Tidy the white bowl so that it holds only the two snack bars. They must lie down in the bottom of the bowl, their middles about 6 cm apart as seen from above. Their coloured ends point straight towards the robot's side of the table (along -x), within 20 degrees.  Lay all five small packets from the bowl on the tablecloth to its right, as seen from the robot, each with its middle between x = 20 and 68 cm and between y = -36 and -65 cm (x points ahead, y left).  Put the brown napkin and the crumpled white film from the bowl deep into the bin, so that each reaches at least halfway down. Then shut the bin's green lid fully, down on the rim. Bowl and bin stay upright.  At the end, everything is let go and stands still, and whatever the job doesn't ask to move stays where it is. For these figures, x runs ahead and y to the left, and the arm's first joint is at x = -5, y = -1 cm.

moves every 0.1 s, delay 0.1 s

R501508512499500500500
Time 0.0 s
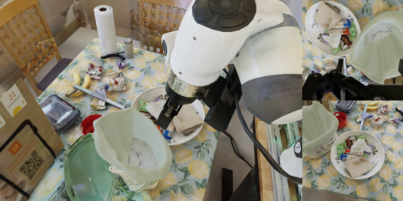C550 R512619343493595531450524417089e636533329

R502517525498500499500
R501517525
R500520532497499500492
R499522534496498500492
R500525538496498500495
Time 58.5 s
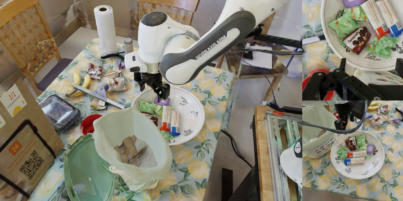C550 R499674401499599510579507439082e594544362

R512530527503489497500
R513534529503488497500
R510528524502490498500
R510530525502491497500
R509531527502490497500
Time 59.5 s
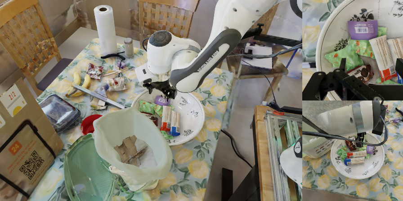C550 R508696419504598520590506456082e587554373

R504525522502492498500
R502521519502493498500
R502517515501494498500
R501513513501494498500
R500510511501495498500
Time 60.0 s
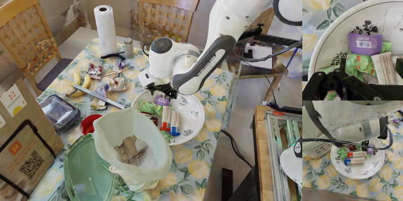C550 R511705425505597522592504462082e584559378

R500508510501495499500
R500508510501495499500
R501508510501495499500
R501508510501496499500
R500506508500496499500
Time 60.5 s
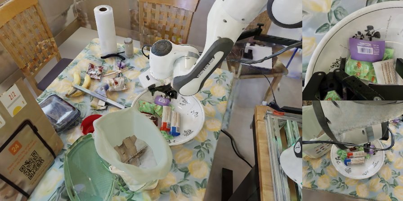C550 R511708428505597524594504465082e582561379

R500504506500497499500
R499502504
R499501504
R500500503
R500500504
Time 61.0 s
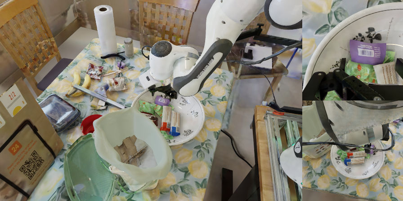C550 R511709429505597524594503466082e582563380

R500501503
hold
hold
hold
hold
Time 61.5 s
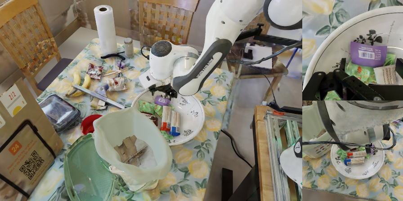C550 R512709430505597525595503468082e581563380

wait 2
R501509500499500499500
R502517501499499498500
R502522501498499497500
R501519501499499497500
R500516502
R499513503
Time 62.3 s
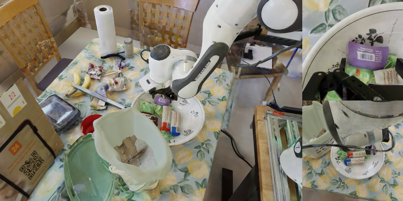C550 R512715430507597523595500469082e580566381

R500511504
R500510504
R500507503
R499507503
R499507503
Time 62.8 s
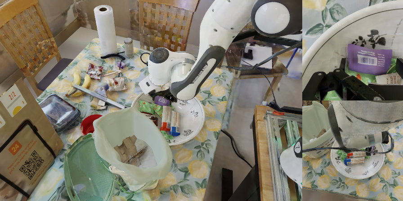C550 R513719430508597523595499469082e578569383

R499508503
R499507503
R499505502
R499502502
hold
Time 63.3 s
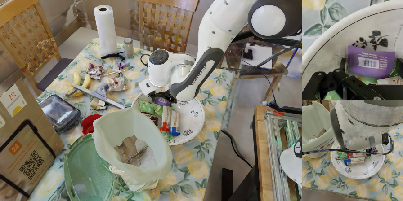C550 R513721431509597522595499469082e577571383

hold
hold
hold
hold
hold
hold
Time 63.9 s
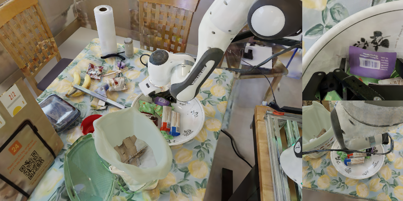C550 R512721431508597523595499470082e577571383

hold
hold
R500500500500501501481
R500500500500501501481
R501500499500501500485
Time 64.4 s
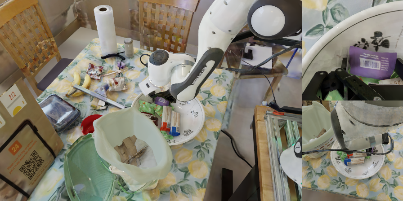C550 R512721432508597523595499470073e577571384

R501500499499501500495
hold
hold
hold
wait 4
R501496499
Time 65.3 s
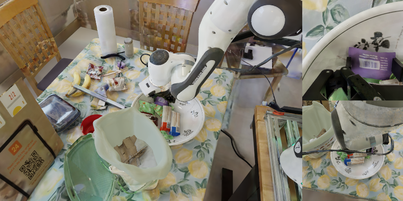C550 R512721432508597523595500469067e577571384

R501491499
R502481501
R502471503
R503472502
R504477500
